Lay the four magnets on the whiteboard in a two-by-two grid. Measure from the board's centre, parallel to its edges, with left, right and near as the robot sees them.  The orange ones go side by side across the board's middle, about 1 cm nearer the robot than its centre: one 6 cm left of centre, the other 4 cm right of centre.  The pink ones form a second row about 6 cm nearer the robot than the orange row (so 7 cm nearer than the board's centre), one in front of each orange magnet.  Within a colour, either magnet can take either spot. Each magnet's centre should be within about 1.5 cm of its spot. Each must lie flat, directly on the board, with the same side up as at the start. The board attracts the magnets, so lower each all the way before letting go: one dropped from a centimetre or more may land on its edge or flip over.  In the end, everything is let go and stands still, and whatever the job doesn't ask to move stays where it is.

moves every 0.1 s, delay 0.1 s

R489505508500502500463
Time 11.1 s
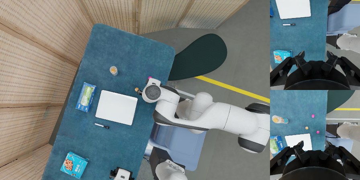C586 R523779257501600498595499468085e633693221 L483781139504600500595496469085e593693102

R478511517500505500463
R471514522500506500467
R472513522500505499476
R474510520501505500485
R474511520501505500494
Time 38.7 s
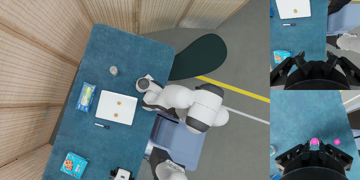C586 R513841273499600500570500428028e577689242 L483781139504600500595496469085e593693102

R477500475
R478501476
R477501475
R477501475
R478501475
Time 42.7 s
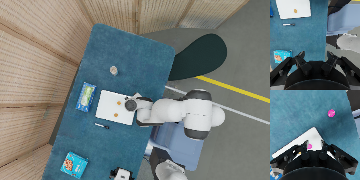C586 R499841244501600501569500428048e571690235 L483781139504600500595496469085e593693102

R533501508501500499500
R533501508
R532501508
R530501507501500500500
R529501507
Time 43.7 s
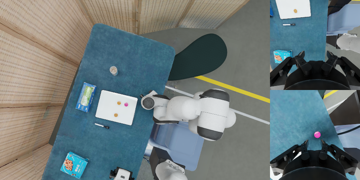C586 R525843249503600503569500428048e585687236 L483781139504600500595496469085e593693102

R507503503501499499500
R507502503
R506502502
R506503501
R506502502
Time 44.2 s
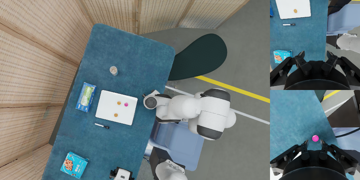C586 R529844250504600503570500428048e585687236 L483781139504600500595496469085e593693102

R505502502
R502501501
hold
hold
hold
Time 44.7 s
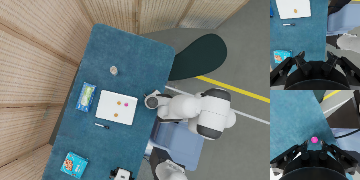C586 R531845250504600504570500428048e585687237 L483781139504600500595496469085e593693102

R499506501
R500513501
R500515502
R499512502
R498505501500500500460
R500503500500500500460
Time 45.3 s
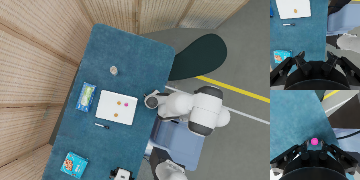C586 R531850250504600503570500428046e578689239 L483781139504600500595496469085e593693102

R500501500500500500460
R500500501500500500465
R500501501500500500472
R500501501500500500472
R500499500500500500472
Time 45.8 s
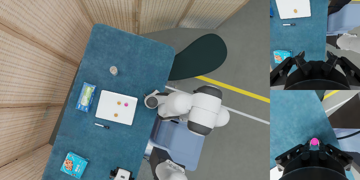C586 R531850251504600503570500428028e577689240 L483781139504600500595496469085e593693102

R500498500
R500491500
R500485499
R500478498
R500477498
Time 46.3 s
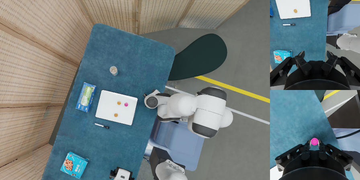C586 R531846251503600504570500428028e582687238 L483781139504600500595496469085e593693102

R500486498
R501495499
R502502500
hold
hold
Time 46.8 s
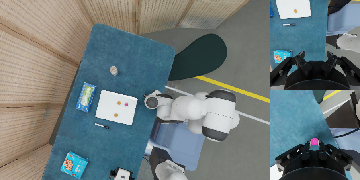C586 R531842250504600504570500428028e590686235 L483781139504600500595496469085e593693102

hold
R487499492
R475499483
R468500478
R471501479
R472500482
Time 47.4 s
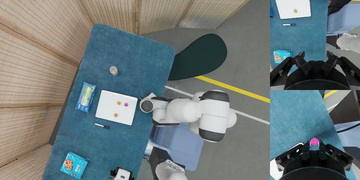C586 R521841244503600504570500429028e585687234 L483781139504600500595496469085e593693102

R472499481
R471500480
R471500481
R473500481
R472500480
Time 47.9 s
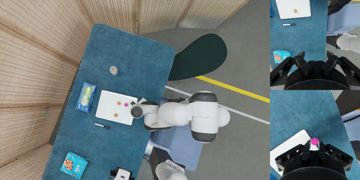C586 R506841235503600504570500429028e575689233 L483781139504600500595496469085e593693102

R471500480
R472500481
R472500480
R472500480
R471501481
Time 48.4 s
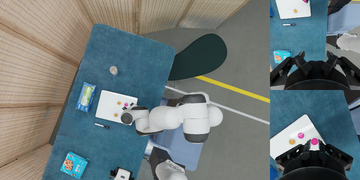C586 R491841226503600503570500429028e566693232 L483781139504600500595496469085e593693102

R473506482
R474510483
R482515487
R489517493
R497514499
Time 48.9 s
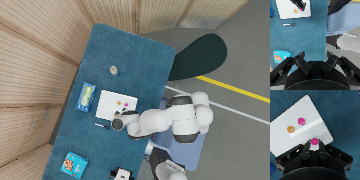C586 R479845218504600503570500429028e556698230 L483781139504600500595496469085e593693102

R498510499
R500505499
R499502499
R499500500501500500520
R499499499501500500520
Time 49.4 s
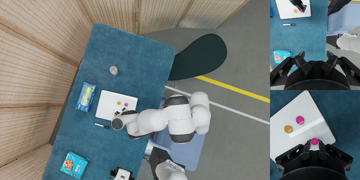C586 R479849218504600503570500428028e552700230 L483781139504600500595496469085e593693102

R500499499500500500520
R500499500500500500513
R500493500
R500487499
R501473499
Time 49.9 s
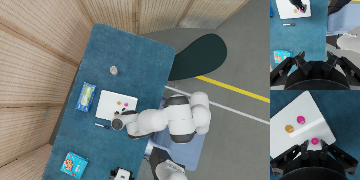C586 R478847218503600504570500428048e554699230 L483781139504600500595496469085e593693102

R502465499
R502456500
R503453499
R502472499
R502493499
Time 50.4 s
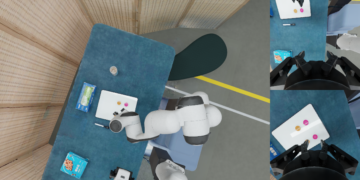C586 R478828218503600504570501428048e566692230 L483781139504600500595496469085e593693102

R501507499
R500503499
R500497499
hold
hold
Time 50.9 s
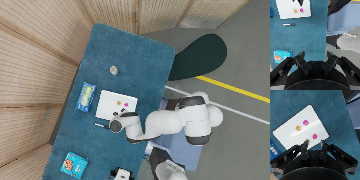C586 R479827218503600504570500429048e568692230 L483781139504600500595496469085e593693102

hold
hold
hold
hold
hold
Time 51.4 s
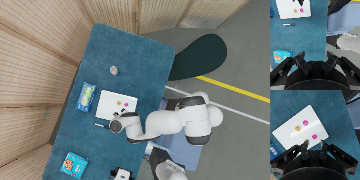C586 R479827218504600504570500429048e568692230 L483781139504600500595496469085e593693102

hold
hold
hold
hold
hold
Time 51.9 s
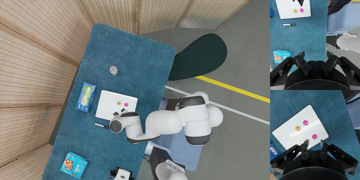C586 R479828217504600504570500429048e568692230 L483781139504600500595496469085e593693102

hold
hold
hold
hold
hold
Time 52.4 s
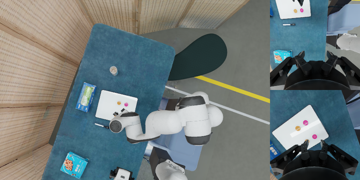C586 R479828217504600504570500429048e568692230 L483781139504600500595496469085e593693102

done
